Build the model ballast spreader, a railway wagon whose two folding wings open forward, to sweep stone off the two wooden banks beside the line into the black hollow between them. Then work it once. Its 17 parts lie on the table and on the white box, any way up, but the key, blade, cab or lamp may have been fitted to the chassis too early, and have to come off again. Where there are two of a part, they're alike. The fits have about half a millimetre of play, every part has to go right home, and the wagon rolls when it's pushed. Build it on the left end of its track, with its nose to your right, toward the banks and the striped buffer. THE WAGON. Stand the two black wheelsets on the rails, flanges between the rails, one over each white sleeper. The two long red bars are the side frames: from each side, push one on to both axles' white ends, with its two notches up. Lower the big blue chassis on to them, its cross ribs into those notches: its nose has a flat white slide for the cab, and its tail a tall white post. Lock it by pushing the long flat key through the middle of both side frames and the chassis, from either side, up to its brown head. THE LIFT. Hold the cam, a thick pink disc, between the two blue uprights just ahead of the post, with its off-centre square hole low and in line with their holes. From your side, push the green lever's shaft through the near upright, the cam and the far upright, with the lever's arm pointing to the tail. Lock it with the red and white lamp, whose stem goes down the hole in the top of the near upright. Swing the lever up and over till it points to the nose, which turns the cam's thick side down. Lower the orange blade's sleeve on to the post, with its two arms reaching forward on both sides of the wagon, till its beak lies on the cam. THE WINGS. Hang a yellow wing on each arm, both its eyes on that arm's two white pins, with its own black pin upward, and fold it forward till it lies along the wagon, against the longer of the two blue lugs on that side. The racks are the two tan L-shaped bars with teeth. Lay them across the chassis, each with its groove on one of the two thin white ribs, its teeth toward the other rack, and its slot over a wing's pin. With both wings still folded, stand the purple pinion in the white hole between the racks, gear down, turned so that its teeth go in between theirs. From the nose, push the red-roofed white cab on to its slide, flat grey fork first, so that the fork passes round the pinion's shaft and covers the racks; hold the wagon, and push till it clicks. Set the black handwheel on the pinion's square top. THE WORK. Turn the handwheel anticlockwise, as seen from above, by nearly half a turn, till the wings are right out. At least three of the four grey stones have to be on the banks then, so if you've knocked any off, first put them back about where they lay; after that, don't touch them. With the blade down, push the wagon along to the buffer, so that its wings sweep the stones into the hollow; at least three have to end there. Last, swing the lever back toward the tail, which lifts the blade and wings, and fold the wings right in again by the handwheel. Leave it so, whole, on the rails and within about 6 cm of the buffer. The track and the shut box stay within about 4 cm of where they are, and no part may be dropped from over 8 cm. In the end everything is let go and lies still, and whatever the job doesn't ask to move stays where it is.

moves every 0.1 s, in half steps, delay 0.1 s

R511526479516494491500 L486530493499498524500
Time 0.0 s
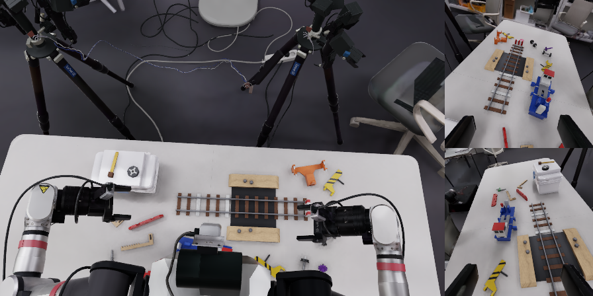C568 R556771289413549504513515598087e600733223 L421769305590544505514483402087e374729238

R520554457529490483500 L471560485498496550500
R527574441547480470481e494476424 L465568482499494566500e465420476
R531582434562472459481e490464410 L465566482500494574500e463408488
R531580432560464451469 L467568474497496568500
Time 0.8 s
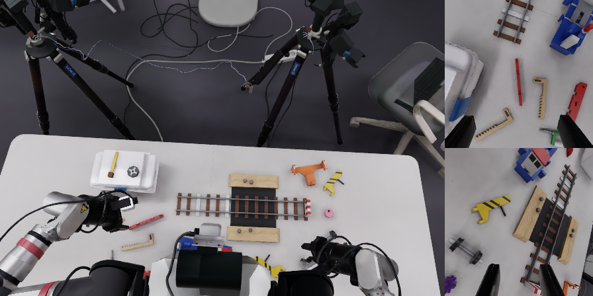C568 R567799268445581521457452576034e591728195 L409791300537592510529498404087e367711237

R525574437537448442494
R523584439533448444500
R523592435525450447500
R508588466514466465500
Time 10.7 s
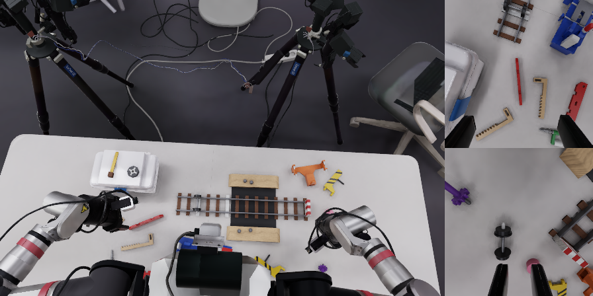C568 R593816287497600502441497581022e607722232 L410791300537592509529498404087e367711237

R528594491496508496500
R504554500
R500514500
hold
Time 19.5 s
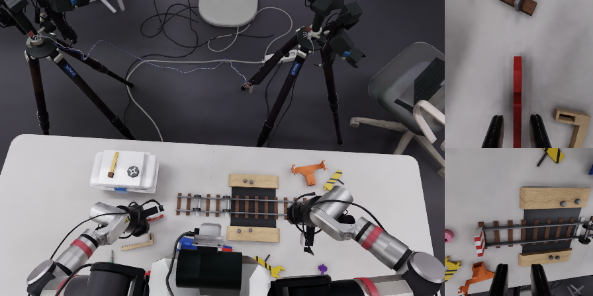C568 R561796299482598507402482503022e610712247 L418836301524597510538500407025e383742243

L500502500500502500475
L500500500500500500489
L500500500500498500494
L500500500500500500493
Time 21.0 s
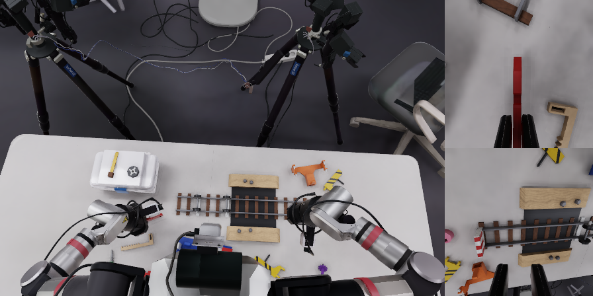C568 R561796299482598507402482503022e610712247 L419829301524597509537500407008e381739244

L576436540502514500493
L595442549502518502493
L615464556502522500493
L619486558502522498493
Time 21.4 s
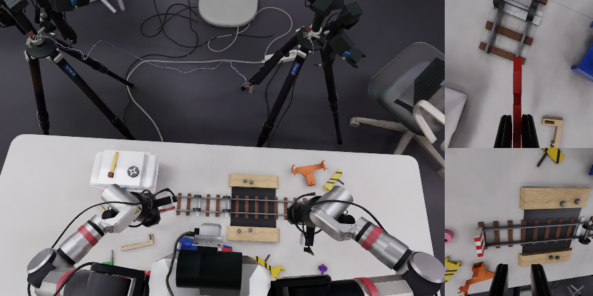C568 R561796299482598507402482503022e610712247 L435817309524597507528500404008e385741253

L619496556500522498493
L619498556500524500493e579510598
L619498556502524500493e583498598
L617500556502522500493
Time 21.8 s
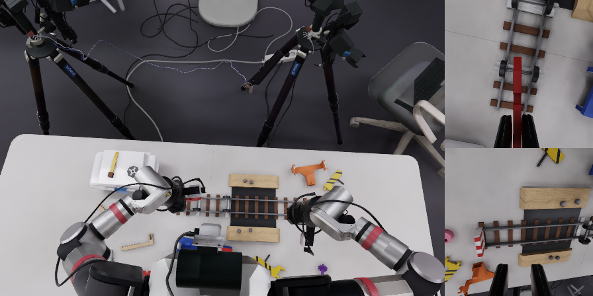C568 R561796299482598507402482503022e610712247 L460816320525597503512500401008e401746271

L617512554500520500493
L613524552500518500493
L574550532500512500493
L533574514500506500493
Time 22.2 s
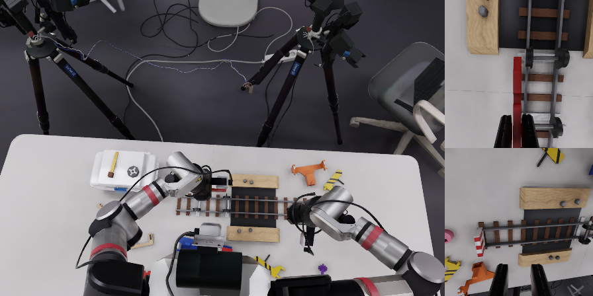C568 R561796299482598507402482503022e610712247 L483820330526597500498500400008e422746285

L506550502
L502512500
hold
hold
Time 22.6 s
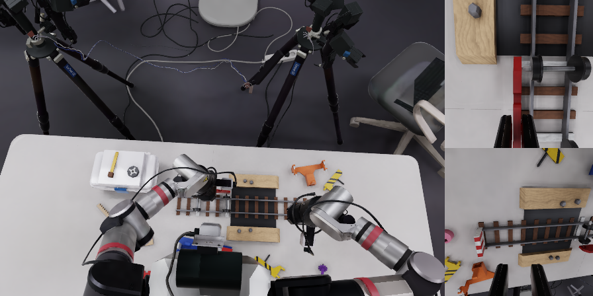C568 R561796299482598507402482503022e610712247 L485828331526597499496500400008e429746286

hold
L500500502
L498502502
L498502502498500500493
L498502502
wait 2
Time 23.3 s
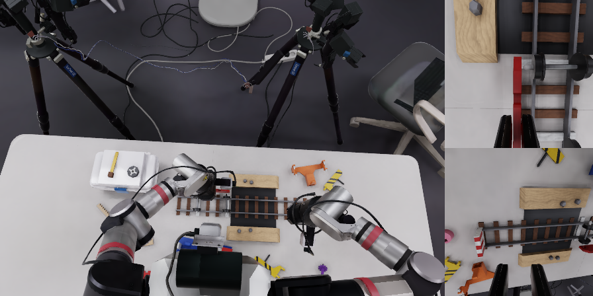C568 R561796299482598507402482503022e610712247 L484829332526597498496499400008e430746286

L502504500
L502508500
L500508500
L500508500
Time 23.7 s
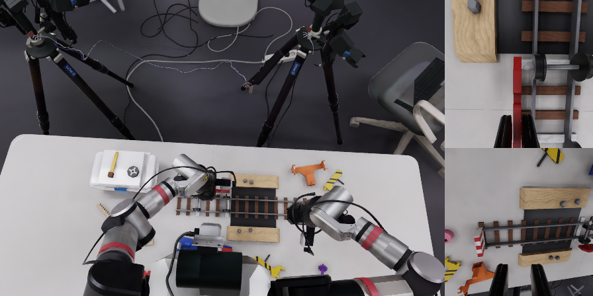C568 R561796299482598507402482503022e610712247 L484830332526597498496499400008e430746286

L500506500
L502504500
hold
Le496494506
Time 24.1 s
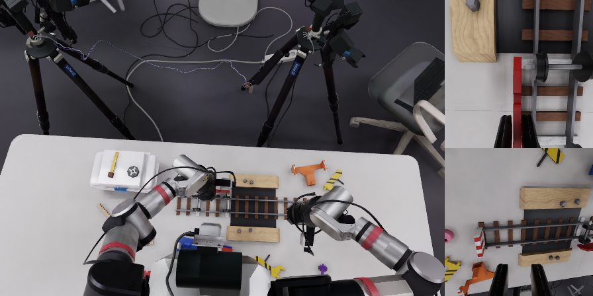C568 R561796299482598507402482503022e610712247 L484831332526597498496499400008e431746286

L500502496500504498493e494492508
L494502496500508500493
L498500494500508500493
L500498496500506500493
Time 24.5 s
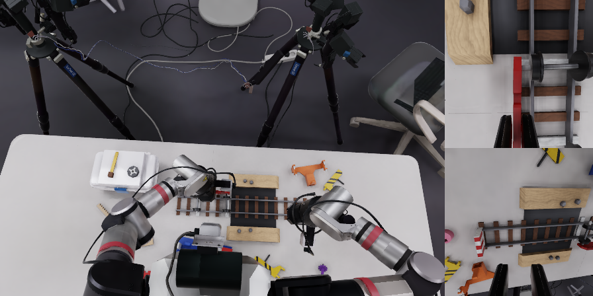C568 R561796299482598507402482503022e610712247 L485831331526596497493499400008e430746287

hold
hold
L502502498
L504502498
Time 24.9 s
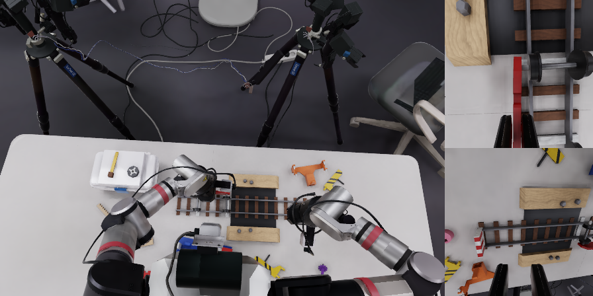C568 R561796299482598507402482503022e610712247 L485831330526596497491499400008e430745287

hold
hold
hold
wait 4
L498500496500494500493
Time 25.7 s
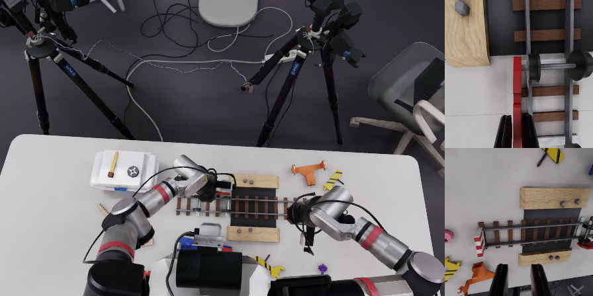C568 R561796299482598507402482503022e610712247 L485831330526596497491499400008e430745287

L498500492500488500493
L496500490500492500493
L496500490
L496502492
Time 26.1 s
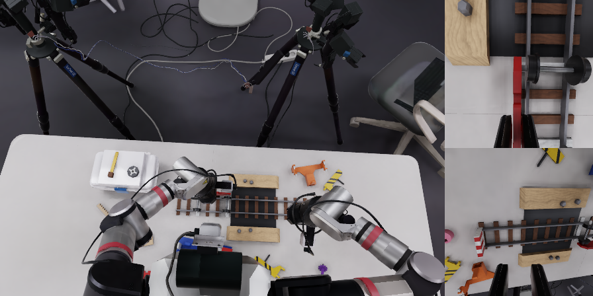C568 R561796299482598507402482503022e610712247 L485831329527596498496499400008e429746286

L496502494
L496500494
L496500494
L494502496
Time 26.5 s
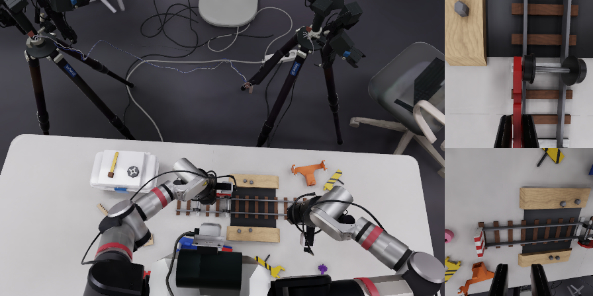C568 R561796299482598507402482503022e610712247 L485831328527596498496499400008e428747285

L496502498
L496502498
L496502498
L496502498
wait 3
L498500500500500502517
L500500500500500500517
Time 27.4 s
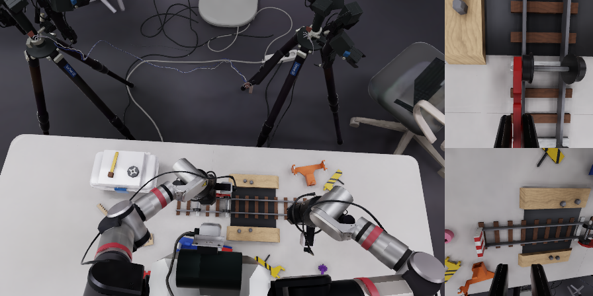C568 R561796299482598507402482503022e610712247 L485831328526596498496499400009e427747285

L502500500500500500513
hold
hold
hold
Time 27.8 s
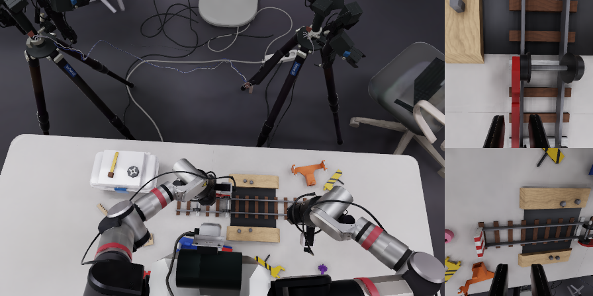C568 R561796299482598507402482503022e610712247 L485831327526596498496499400023e427747285

hold
L498488502
L494478502
L490466502
L488460501
L463468472
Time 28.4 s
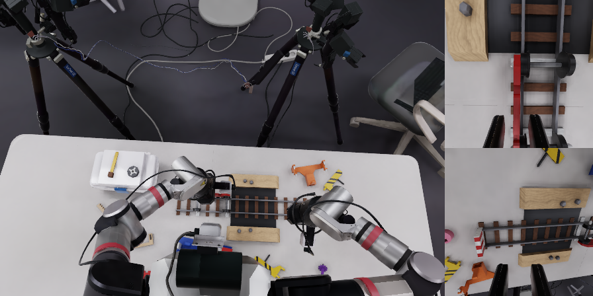C568 R561796299482598507402482503022e610712247 L483826328526597498496499400023e423746285

L439480443500500502500
L407492435500502506505
L391494439500502508505
L375498446500500510508
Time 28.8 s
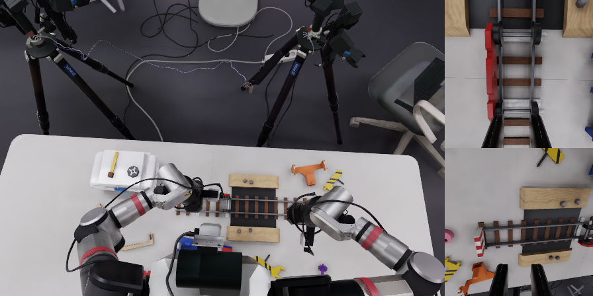C568 R561796299482598507402482503022e610712247 L469822317524597498496499400026e407745278

L375498452500500510506e406458457
L387500436500500510509e411454450
L400502413500502510507
L417502392498502510510
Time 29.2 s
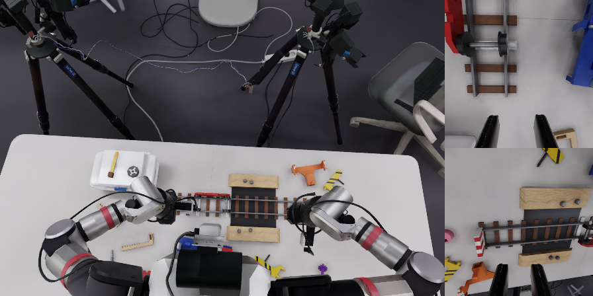C568 R561796299482598507402482503022e610712247 L445821306517599500496500400037e388737268

L426502386499502512507
L438502377498502510506
L442502375498502510500
L442502375498502510500
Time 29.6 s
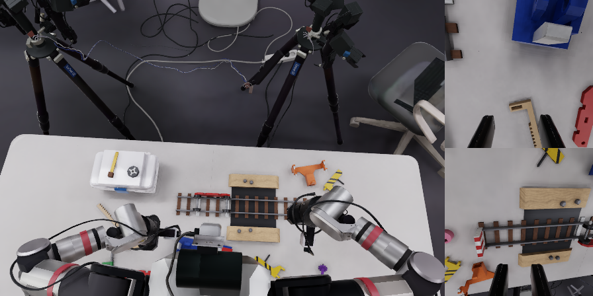C568 R561796299482598507402482503022e610712247 L430822283509600500495501400046e376729253

L440502375498500510500e470458419
L430512381498500508500e474454423
L422520390498500506500
L444550429496500506500
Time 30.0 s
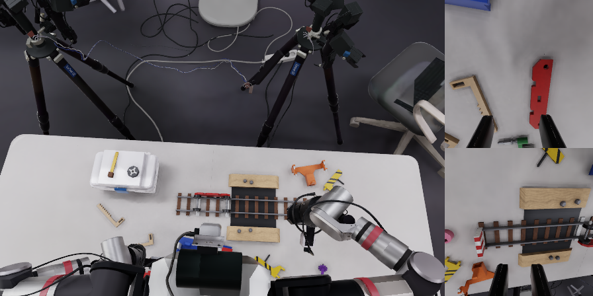C568 R561796299482598507402482503022e610712247 L417823259503600501494501400047e370721239

L472578463
L496550492
L498514496e507512486
Le503504488
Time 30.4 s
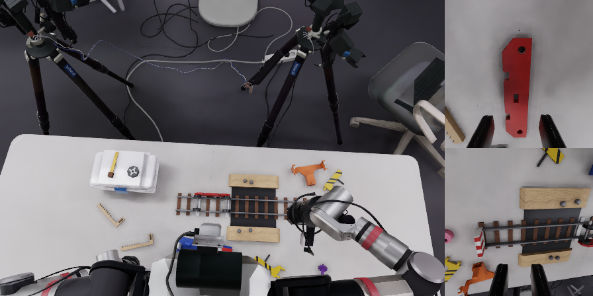C568 R561796299482598507402482503022e610712247 L411833252501600499494499400047e371723234

hold
hold
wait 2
L500518500
L500534500
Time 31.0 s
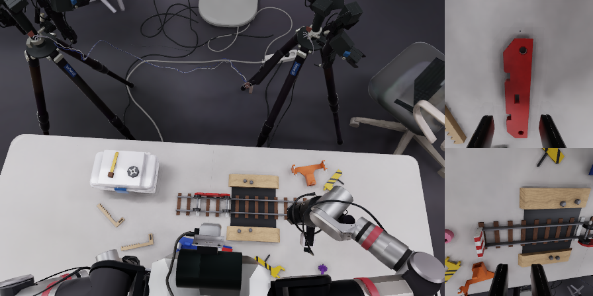C568 R561796299482598507402482503022e610712247 L411834252500600499494499400047e372724233

L502532502
L502526502
L502516502
L502510502e507510488
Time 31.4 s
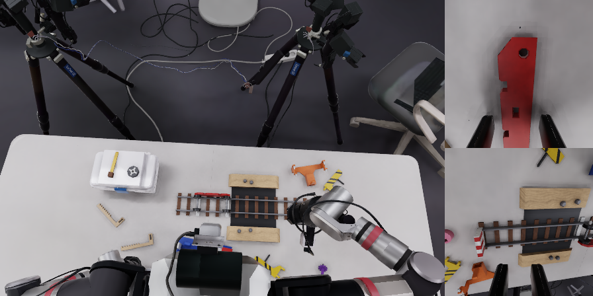C568 R561796299482598507402482503022e610712247 L411840252500600499494499400047e374728232

L502504502502500500460e505506488
L500500500502498500460
L500500500500500500468
L500500500500500500470
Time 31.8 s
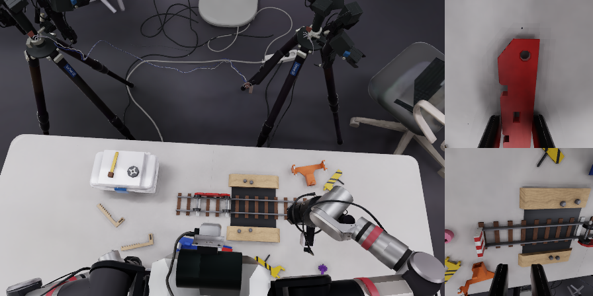C568 R561796299482598507402482503022e610712247 L411841252500600500495500400031e375729231

L500500500500502500470
L500500500500500500470
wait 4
R488484491498496506500 L500488500
R477470481497492512500 L500478500
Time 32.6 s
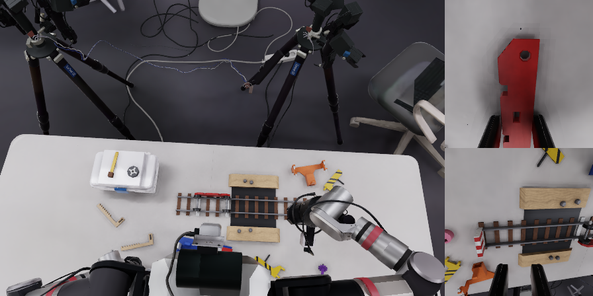C568 R560796298481598507402481502022e609713247 L411841252500600500494500400031e374729231

R432480495493484520500 L498466500
R386494508489478527500 L498456500
R367500515490476535500 L496458534502504496490
R369502517490474539500 L491464569504508492490
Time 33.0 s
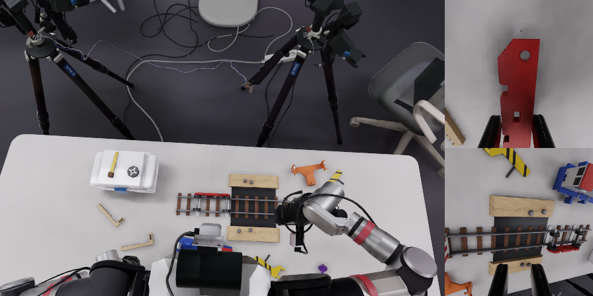C568 R543793297465594497407465492022e606719252 L411834253501600499494499400031e372724232

R371506516490476539500 L491460603507512486490
R369506515490476539500 L492454615509516482490e483454557
R370510512492480534500 L504452620513520481490e491460551
R370514510494484532500 L522454617515520479490
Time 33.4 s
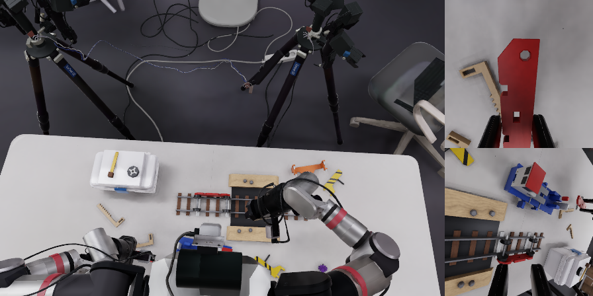C568 R515794300442579482423439480022e593735262 L410825272513599503484505401031e368716243

R398534497497488520500 L559460597517522475490
R423552486498494510500 L584468578519522475490
R461536490 L609478553519522473490
R490510497 L620482540521524471490
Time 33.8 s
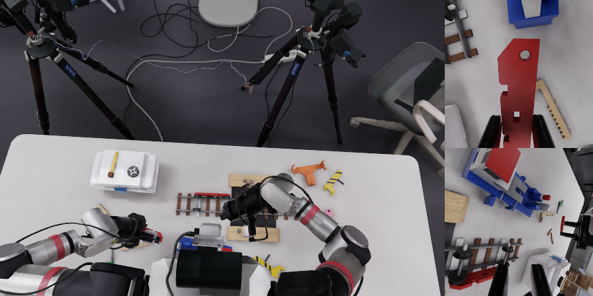C568 R496801299433571476434429476022e580744267 L424817291531594511470521407031e369715251

L626486528521524473490
L623488524521520475490
L627488520521520475490e538574494
L625490518521518477490e544576494
